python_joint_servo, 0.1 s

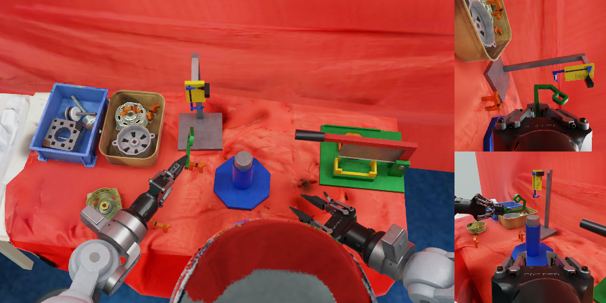R joints 26 29 -123 119 57 31 15, 374 -81 127, 54 77 -33, 82 -57 0, 35. L joints 101 -69 -34 -115 -98 17 3, 446 174 126, 90 -41 -15, 8 -20 98, 9. Camera -33 21 1107, 46 5 -89, 12 -99 0
right.servo_j([0.453, 0.498, -2.139, 2.075, 0.999, 0.538, 0.257])
right.gripper.move(0.035)
left.servo_j([1.763, -1.209, -0.596, -2.002, -1.709, 0.299, 0.050])
left.gripper.move(0.009)

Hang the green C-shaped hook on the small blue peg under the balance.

right.gripper.move(0.034)
left.servo_j([1.685, -1.246, -0.512, -1.984, -1.772, 0.232, 0.005])
left.gripper.move(0.000)
